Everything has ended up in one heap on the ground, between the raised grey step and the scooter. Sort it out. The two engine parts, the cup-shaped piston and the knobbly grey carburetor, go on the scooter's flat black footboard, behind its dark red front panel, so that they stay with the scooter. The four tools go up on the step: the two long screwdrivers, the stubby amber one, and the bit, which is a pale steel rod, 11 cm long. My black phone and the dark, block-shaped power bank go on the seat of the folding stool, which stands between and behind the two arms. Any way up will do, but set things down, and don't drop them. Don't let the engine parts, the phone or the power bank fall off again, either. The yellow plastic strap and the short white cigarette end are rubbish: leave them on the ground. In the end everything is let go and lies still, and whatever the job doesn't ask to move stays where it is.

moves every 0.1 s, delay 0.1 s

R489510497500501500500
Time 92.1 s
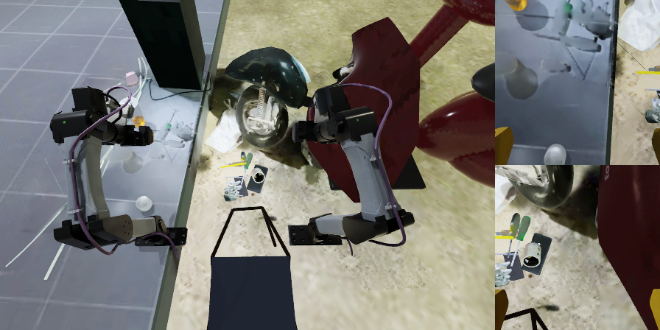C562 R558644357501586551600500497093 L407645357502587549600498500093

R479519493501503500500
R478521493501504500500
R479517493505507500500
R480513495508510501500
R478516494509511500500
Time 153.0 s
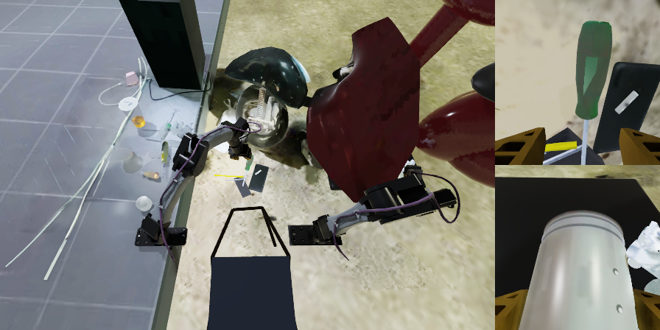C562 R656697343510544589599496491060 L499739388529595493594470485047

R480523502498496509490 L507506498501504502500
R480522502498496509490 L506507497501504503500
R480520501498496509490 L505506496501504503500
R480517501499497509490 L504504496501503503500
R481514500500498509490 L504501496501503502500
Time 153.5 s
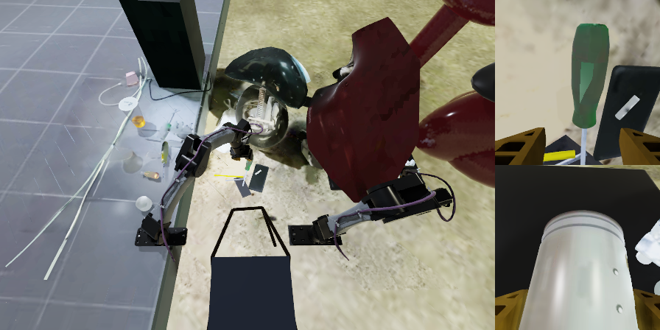C562 R655701344509547588600495493060 L501741389529596493594471483047

R481512500500498510490 L503499497501503502500
R481512500500498510490 L502499497501503502500
R481511500501498510490 L502499497501503502500
R481511500501498510490 L502499497501502502500
R482511499501498509490 L502499497
R484509500501498508490 L501500497
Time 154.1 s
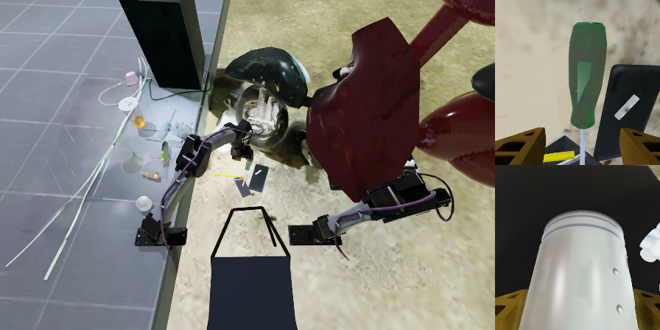C562 R653703344507548587600498493060 L501741388528596494594471481047

R488504501501498506490
R494499501502499503490
R497498501
R499498500
hold
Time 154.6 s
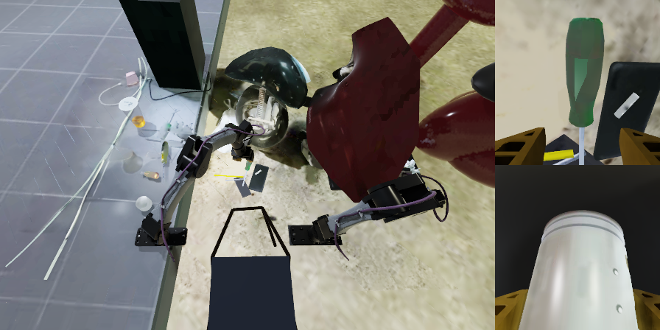C562 R650704344503548588600504495060 L502741388527596493594472480047

R502498500
R503498500
R503498500
R502498500
R502498500
R502498500
R502498500
R502498500
R502498500
R502498500
R502498500
R501499500
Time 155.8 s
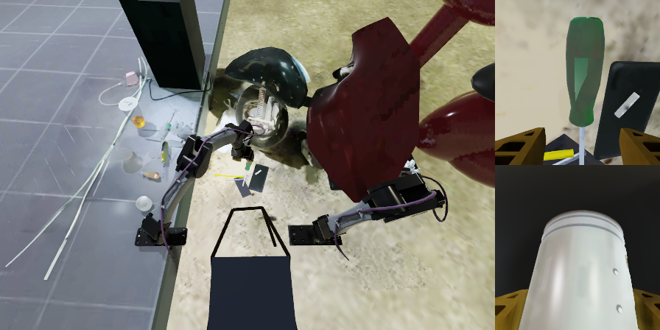C562 R650704344503548588600504495060 L501741388527596493594472480047

hold
R501502500
R500505500
R500505500
R500508500
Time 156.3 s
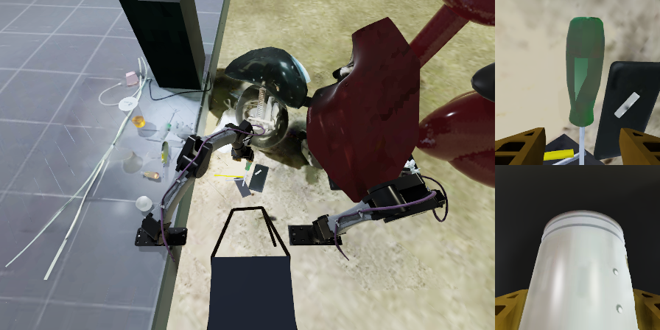C562 R650704344503547588600502495060 L501741388527596493594472480047

R500510500
R500513500
R499516499
R499518499
R499519499
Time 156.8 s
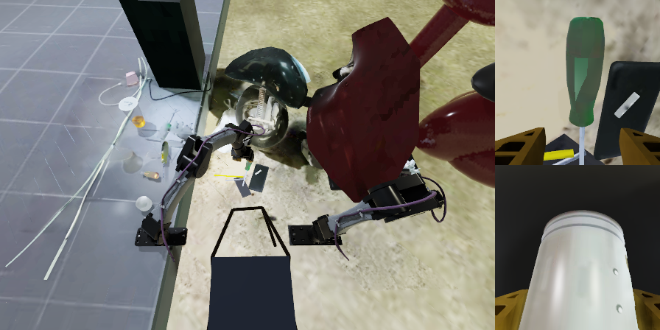C562 R650706344504547588600501495060 L501741388527596493594472480047

R499519500
R500518500
R499518500
R499518499
R499518499
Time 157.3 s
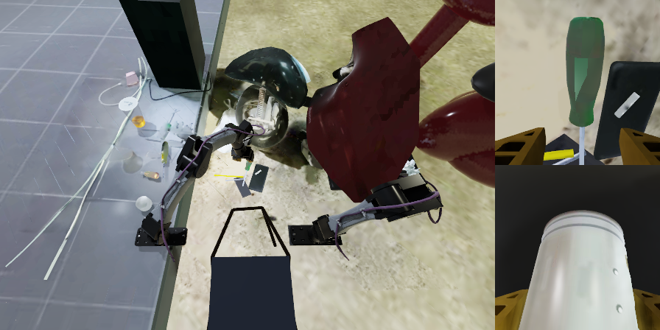C562 R650710344504547588600501495060 L501741388527596493594472480047

R499518499
R498521499498500503490
R497525498497500504490
R500500500500500500490
R500500500500500500490
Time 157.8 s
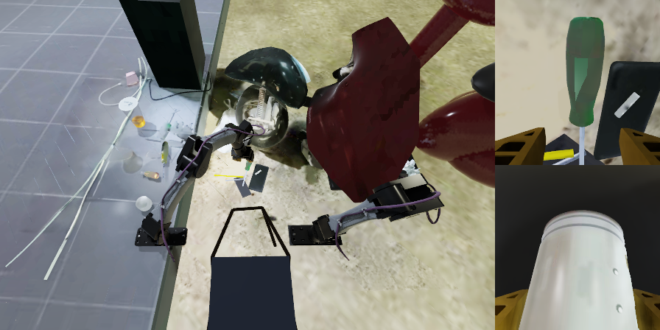C562 R651709345504544590600498496060 L501741388527596493594472480047

hold
hold
R500501499499500500514
hold
hold
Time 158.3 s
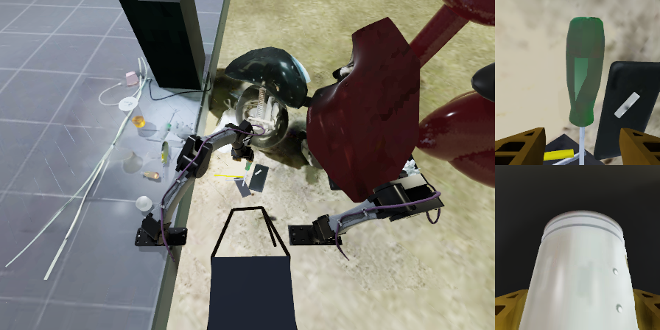C562 R651709345504543590600498496073 L501741388527596493594472480047

R500502499499501500490
R500502499499501500490
R500502499499501500495
R500502499
R500502499
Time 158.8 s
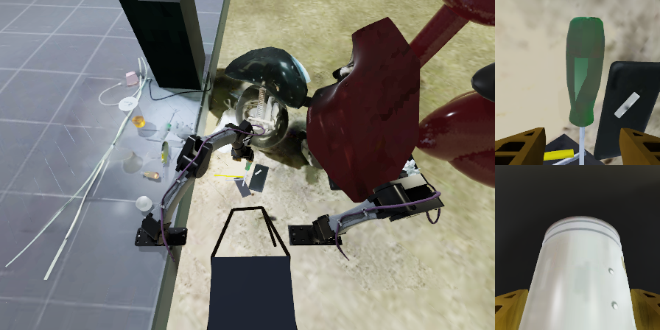C562 R651709345504543590600498496063 L501741388527596493594472480047

R500502499
R500502499499501501515
R500501499499500500515
R501501499499500500508
hold
hold
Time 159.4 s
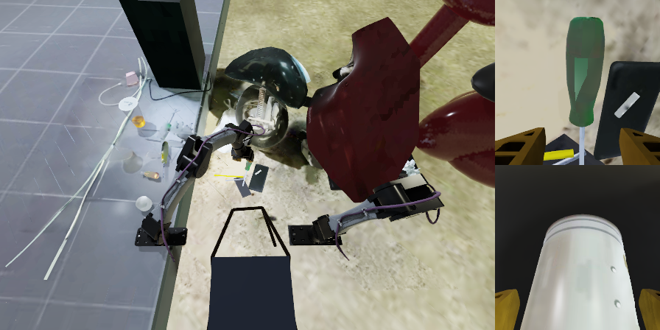C562 R651710345504543590600499496078 L501741388527596493594472480047

hold
R500497494499502500500
R500494489499504500500
R499489481500506500500
R498489475500507502500
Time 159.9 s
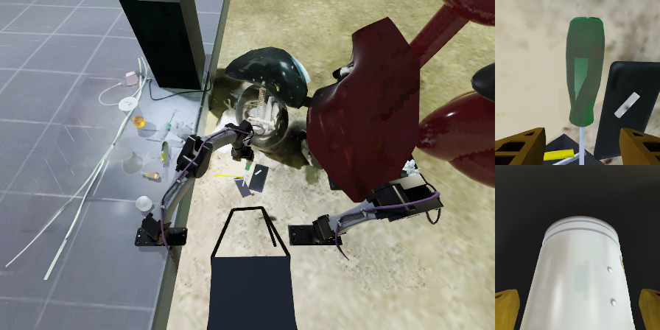C562 R651707343507543590600496494078 L501741388527596493594472480047

R498491474500508503500
R496496483500505504500
R493499487500504504500
R493499488500503504500
R494498486500503504500
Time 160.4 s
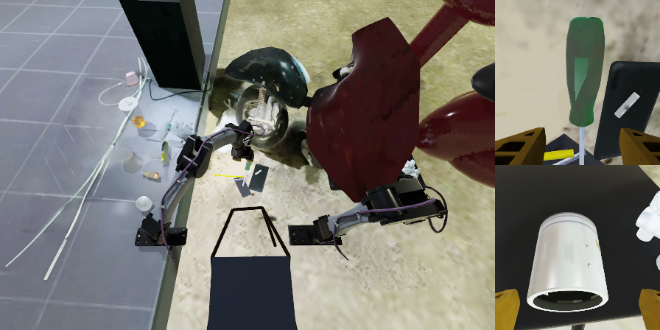C562 R652704337514543589599496486078 L501741388527596493594472480047

R496497487500503504500
R495498489500503503500
R494498490500503503500
R494498489500503503500
R495499490500502503500
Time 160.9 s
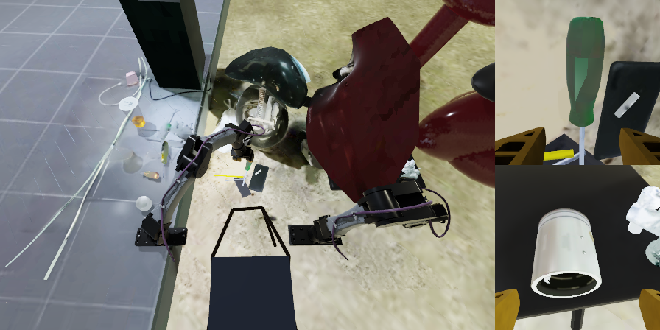C562 R652701333518543588598495482078 L501741388527596493594472480047

R496501493500501503500
R495503496500500503500
R495503497
R496502497
R496502498
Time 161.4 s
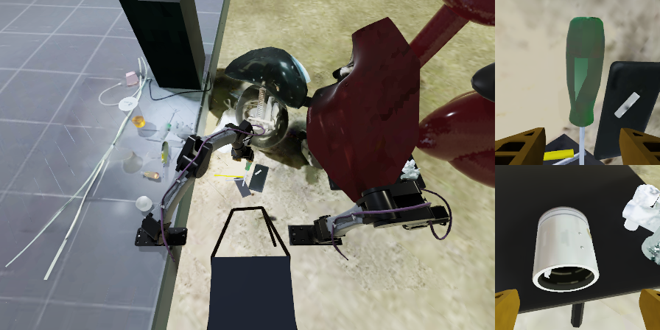C562 R652701332519544588598496481078 L501741388527596493594472480047

R497502498
R497501499
R498501499
R498500500
hold
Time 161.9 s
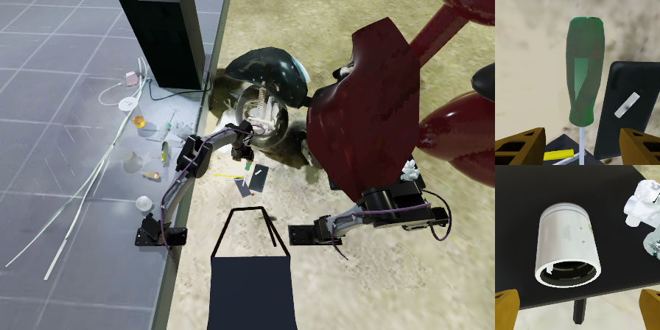C562 R651702331518544588598498481078 L501741388527596493594472480047

hold
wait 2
L505512499
L509525498
L512536498
L514543497
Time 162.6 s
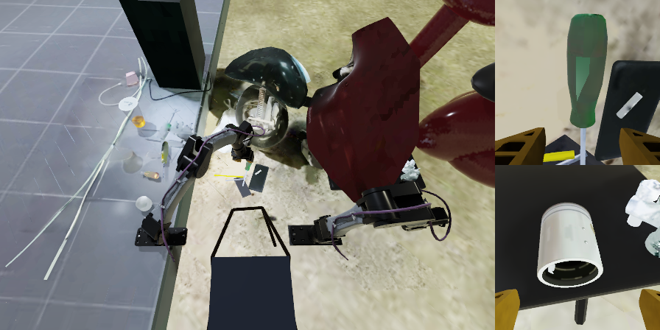C562 R651702331518544588598498481078 L501744387526596492594473480047

L515534500
L514522505503499498500
L513508510504499497500
L511502512504499497500
L508501509503499497500
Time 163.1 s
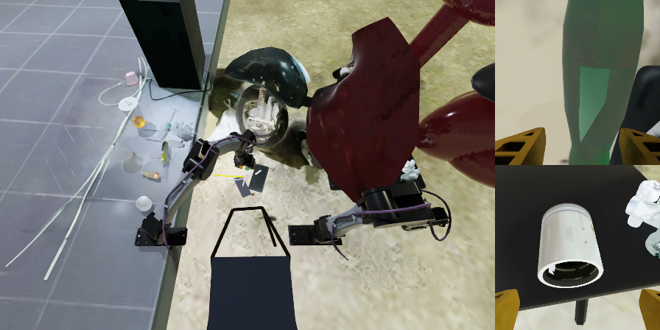C562 R651702331518544588598498481078 L504755385525596490594473480047

L506503506502499498500
L504504504502499499460
L504504504502499499460
L503504504502499499471
L503504503501500499470
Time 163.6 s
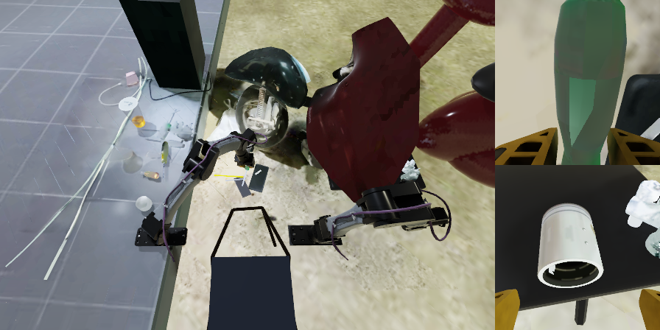C562 R651702331518544588598498481078 L505755385526596492594473480030

L503504503501500499470
L503503502
L501494500
L500485500
L496467499
L492450499
L482434499
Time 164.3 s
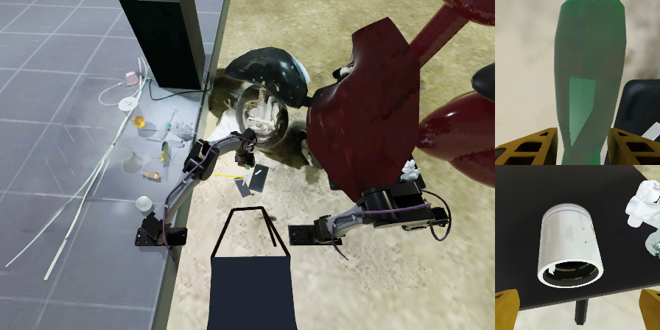C562 R651702331518544588598498481078 L505754386526596492594473481030

L475418501
L480424503
L474423505
L467428500
L470444493
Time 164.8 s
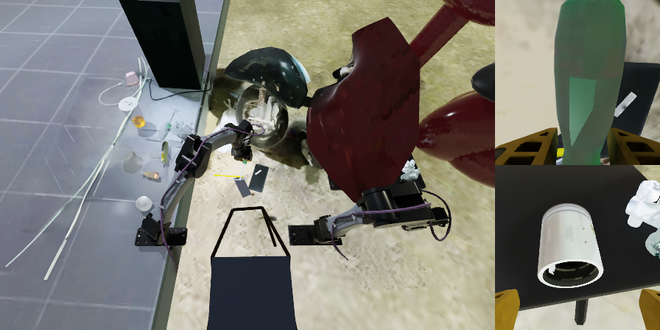C562 R651702331518544588598498481078 L499737388527596495594472481030

L479454493
L489464493
L492469491
L493469491
L495470494
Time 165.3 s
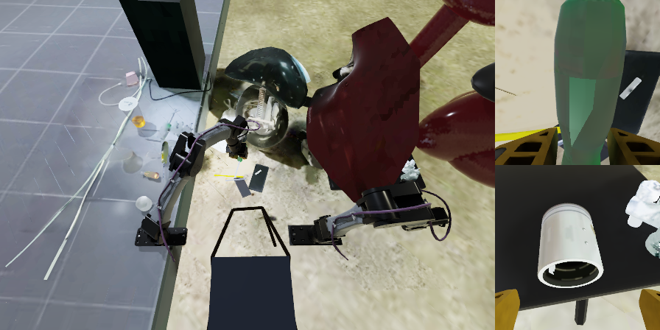C562 R651702331518544588598498481078 L495733387526596493595474481030

L498473498
L499481500
L499491500
hold
L499504499
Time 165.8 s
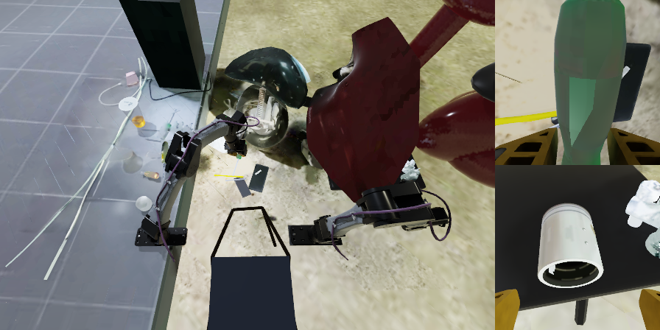C562 R651702331518544588598498481078 L494725386526596494594473479030

L501503499
L502503500
L502502500
L502502500
L502502500
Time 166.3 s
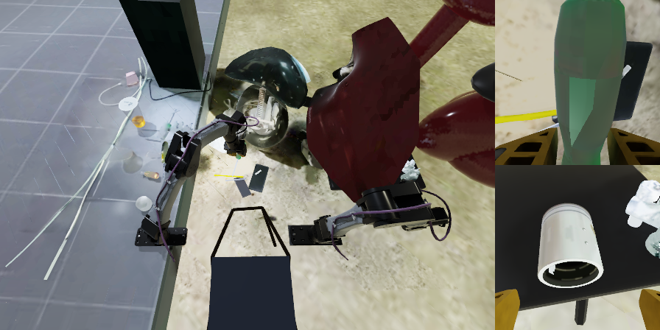C562 R651702331518544588598498481078 L494725386526596493594473479030

L501503500
L501503500
L501503500
L501502501
L501502501
L501502500
L501502501
L501502501
L500502501
L486498502500497500490
L472495503501495500490
L469493503501495500490
L465480509504494499490
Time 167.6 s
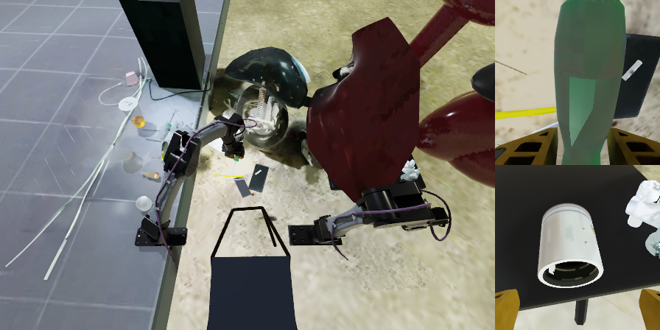C562 R651702331518544588598498481078 L487730383524596488596475485030

L467468515508494497490
L465466513509494497490
L462468513508494497490
L459473512507494498490
L460477511507495499490
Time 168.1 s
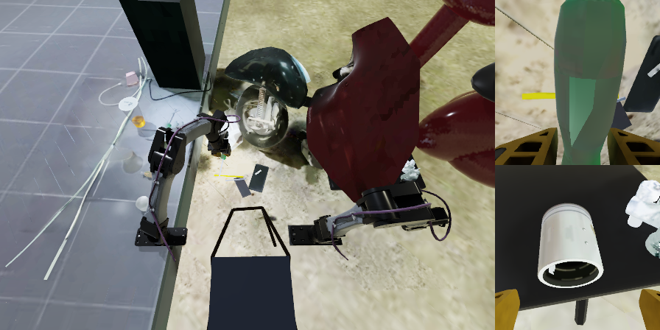C562 R651702331518544588598498481078 L471723386526596493596474495030

L459477509506495499490
L460475509507495499490
L460475509507495499490
L459475509507495500490
L458476508506495500490
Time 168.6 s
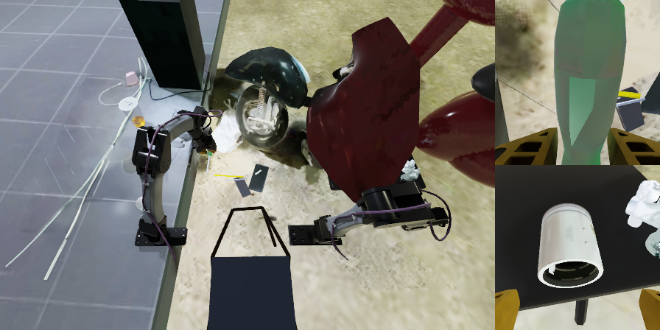C562 R651702331518544588598498481078 L454718388527596497596473505030

L459477507506496500490
L457477505506496500490
L457477503505496501490
L456476502504495501490
L468480499503497501490
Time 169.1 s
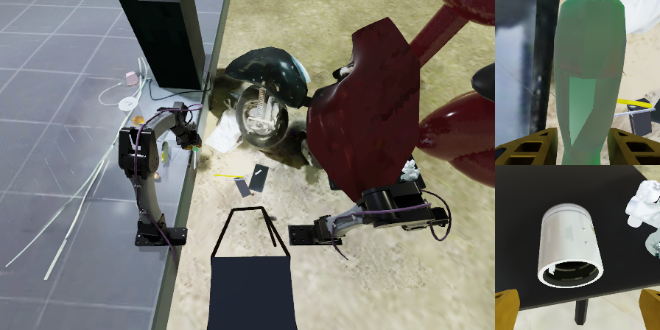C562 R651702331518544588598498481078 L438714392527596504595473512030

L468480497502497501490
L466478497502497501490
L460475498502496501490
L466475499503497501490
L466472502504497501490
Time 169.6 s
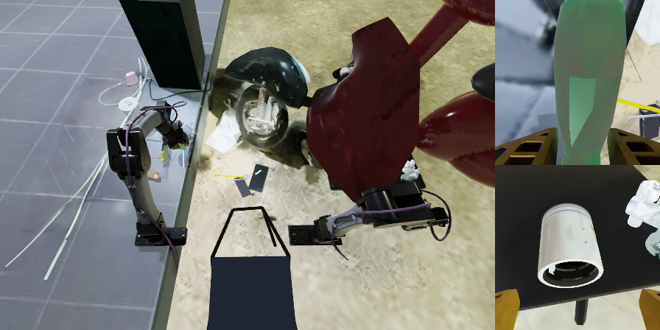C562 R651702331518544588598498481078 L421712392526596506594473521030

L466471503504497501490
L461469504504496501490
L467473503504496501490
L467476501503497501490
L467479499502498500490
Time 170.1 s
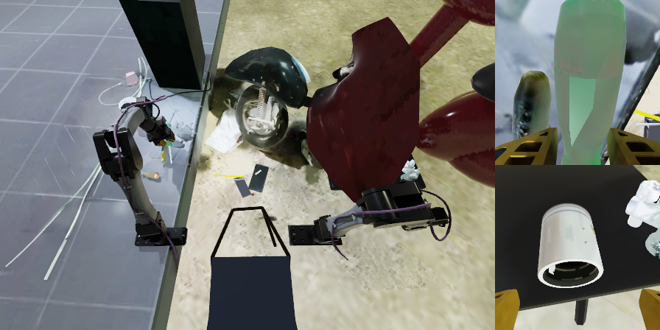C562 R651702331518544588598498481078 L407707394525596511592473528030

L462477501502498500490
L467483500
L467491499499497500490
L468500497497497499490
L463503498497496499490
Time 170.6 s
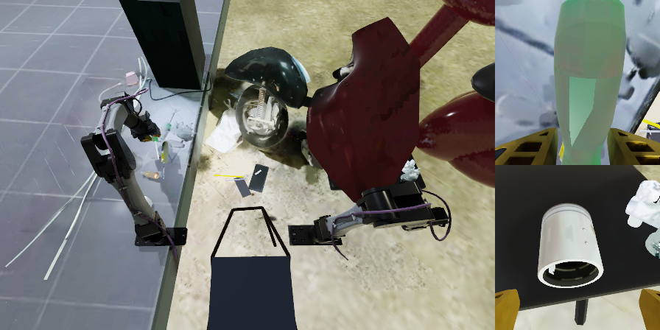C562 R651702331518544588598498481078 L393699396523596517591473532030

L469503498498496499490
L474514497498495499490
L481526499498494499490
L482535501499494499490
L487543501499495499490
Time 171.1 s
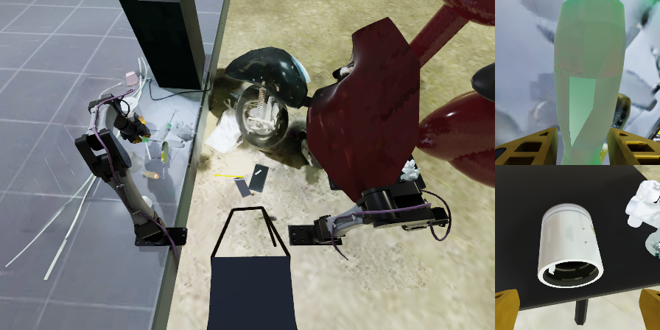C562 R651702331518544588598498481078 L382702395522596517588473539030

L490545502500496499490
L494537504
L496529506
L497519507502498501517
L497513505502498500517
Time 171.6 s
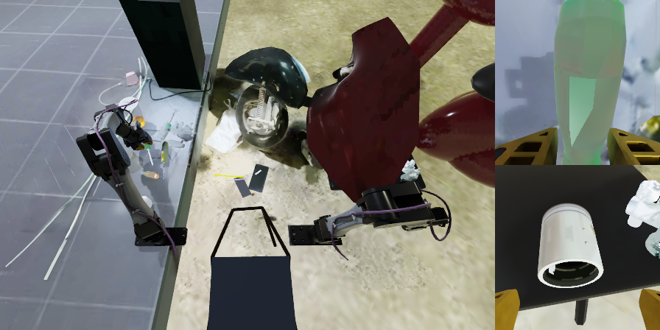C562 R651702331518544588598498481078 L379714394523596516587473542031

L498510504501499500516
L499511501
L500511499
L500511499
L500511498
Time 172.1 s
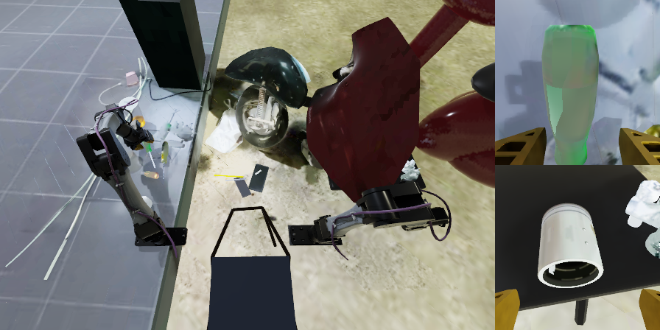C562 R651702331518544588598498481078 L379715395522596519587472541046

L497492495
L493471492
L496452491500504501500
L501437490501510502500
L512442488501519503500
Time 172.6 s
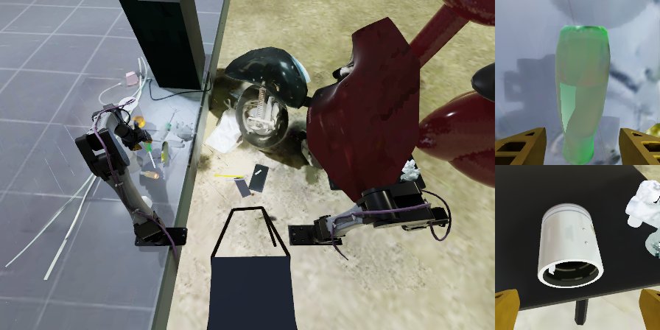C562 R651702331518544588598498481078 L377711395522596517587472541046

L520449486501525504500
L532460482502529505500
L540468482502531506500
L547475481503529507500
L547482480502526507500
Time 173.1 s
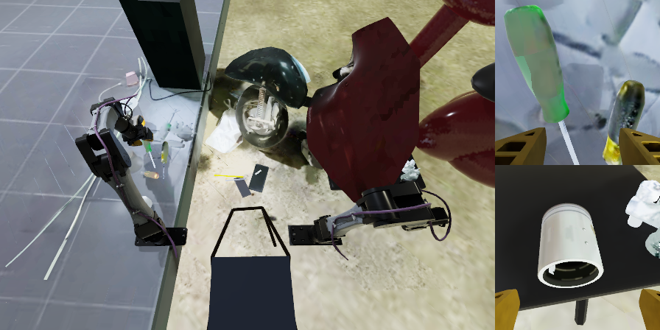C562 R651702331518544588598498481078 L388704391525596511595473515046

L539486482503522508500
L534489488505520509500
L532490491507520509500
L529490493507518509500
L531491494508520509500
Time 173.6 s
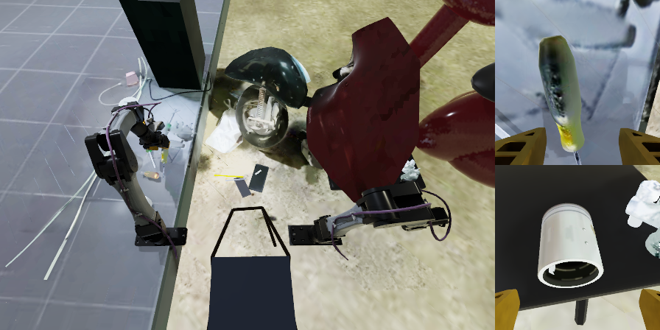C562 R651702331518544588598498481078 L407707384526597502596475491046

L531491494508522509500
L525490495508519508500
L526490495508520508500
L528492495509521508500
L524491495508519508500
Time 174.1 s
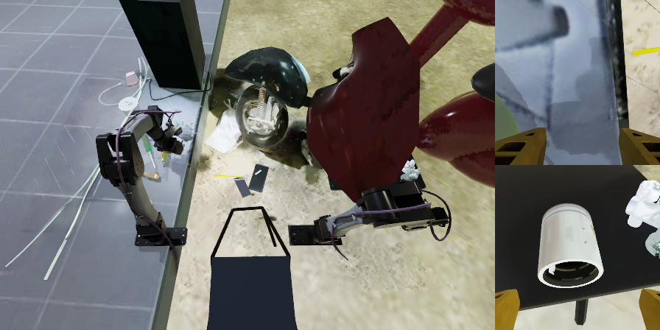C562 R651702331518544588598498481078 L421711380522597499593478469046

L528491495508521507500
L530492496509522507500
L524491496508519507500
L528492495508520507500
L529492496509521507500
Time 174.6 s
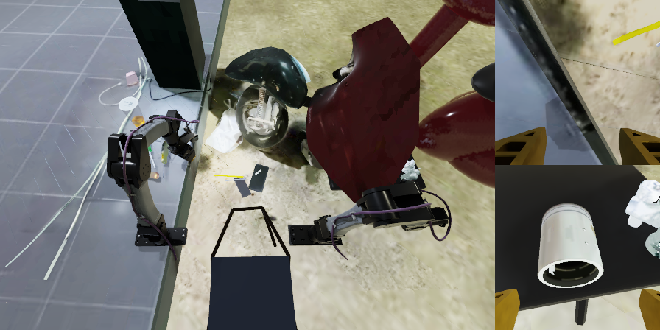C562 R651702331518544588598498481078 L436714375519598496583482447046

L524492496508519507500
L528492495508520506500
L529493496508521506500
L524494496507519506500
L528497495507518506500
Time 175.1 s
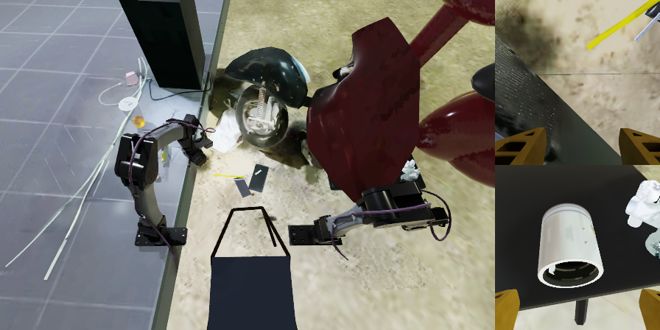C562 R651702331518544588598498481078 L450717371515599495569486428046

L529501494506517506500
L533505492505517507500
L523504494504513506500
L522508495504514506500
L525509496504516506500
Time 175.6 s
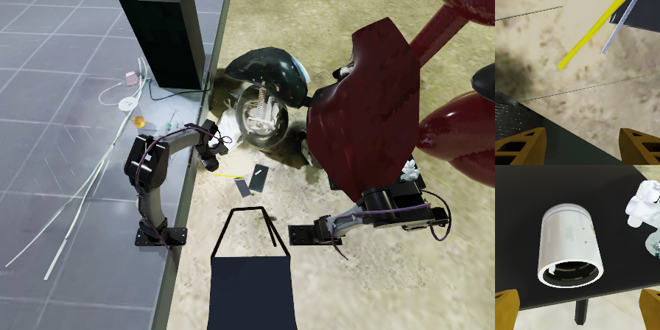C562 R651702331518544588598498481078 L464719367512599495554490417046

L527510497505517506500
L532512496505522507500
L534510500506525506500
L528512505507527506481
L521515506507528506481
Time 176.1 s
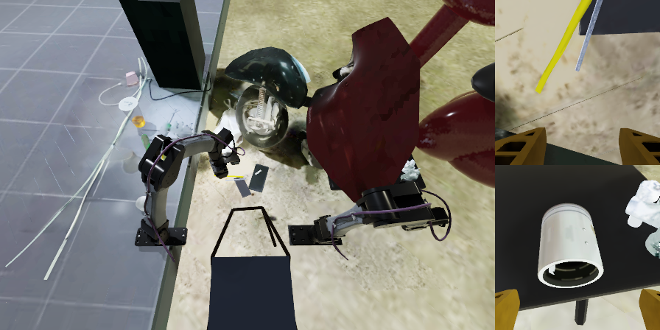C562 R651702331518544588598498481078 L476727361506600493533491406038

L511509508507521505490
L506509510507515504493
L505508511507510503493
L504511510506508503500
L503512507505507503500
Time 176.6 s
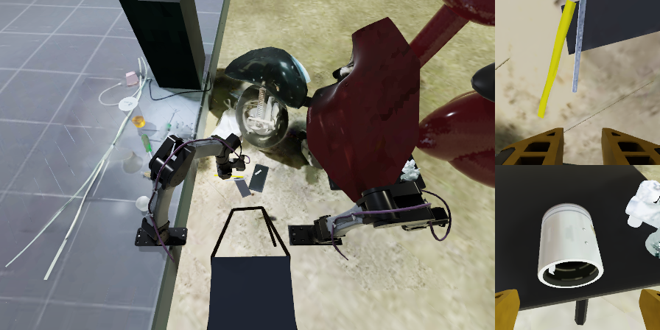C562 R651702331518544588598498481078 L479733361503600494518494402022

L502509506504507503500
L502507505504506503500
L501507504504506503500
L500507503504505504500
L500507502503505504500
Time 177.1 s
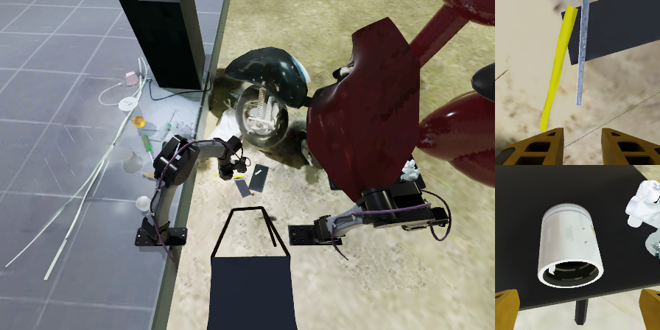C562 R651702331518544588598498481078 L480738362504600496515495401022

L499507501503505504500
L498505501503505504500
L497501501503504504500
L497500501503504504500
L496500500502504505500
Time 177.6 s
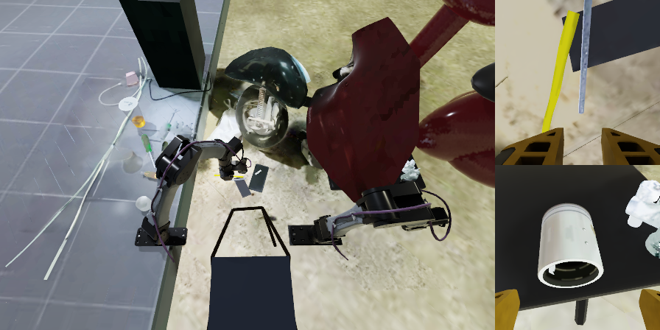C562 R651702331518544588598498481078 L481739362504600497514496401022

L496500500502504505500
L496500499502504505500
L497499499502503504500
L497499499501502503500
L497499500
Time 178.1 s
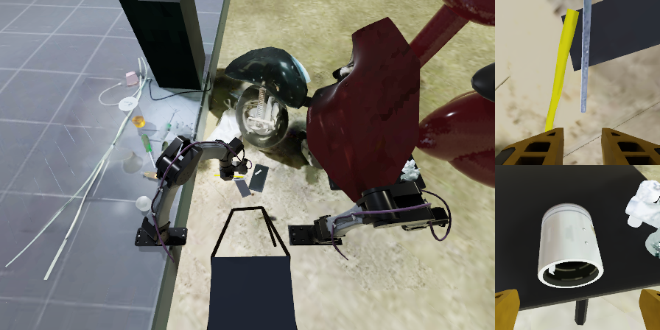C562 R651702331518544588598498481078 L481740362501600499511499401022

L497499499
L498499499
L498499498
L499499498
L499499498
L499499498
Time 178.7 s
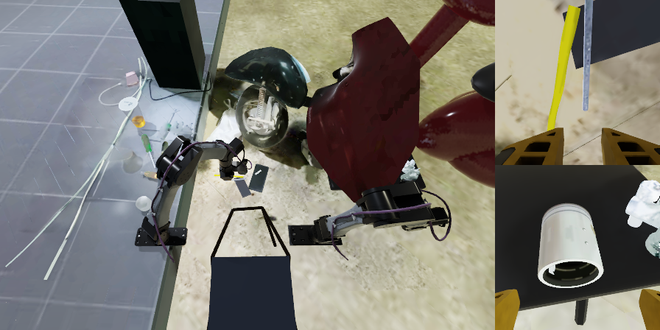C562 R651702331518544588598498481078 L480740363500600499510499401022

hold
hold
hold
hold
hold
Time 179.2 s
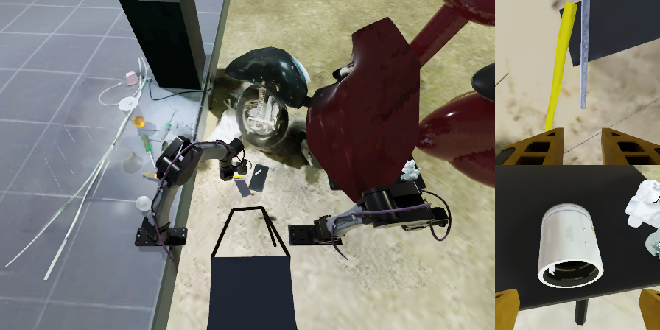C562 R651702331518544588598498481078 L480740362499600499510499401022

L501509500
L502518499
L502529499
L503537499
L505535501
L507530504503500497500
L509521507504499496500
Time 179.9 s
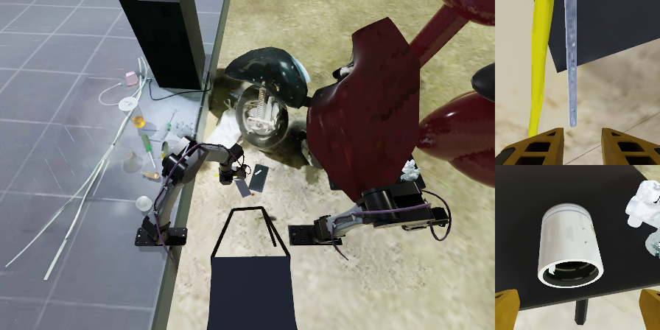C562 R651702331518544588598498481078 L478750360496600495510495401022

L509517508504499496500
L508512506504499497500
L507509505503499497500
L506507504503499497500
L505506504502499498500
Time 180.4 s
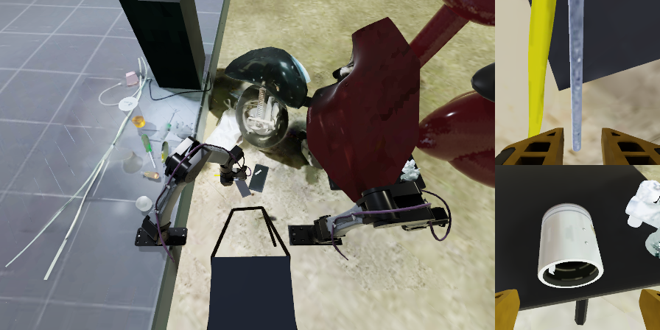C562 R651702331518544588598498481078 L479753361498600497510497401022

L505506503502499498478
L505506503502499498478
L505504503502499498493
L504504502501500498495
L503504501501500499495
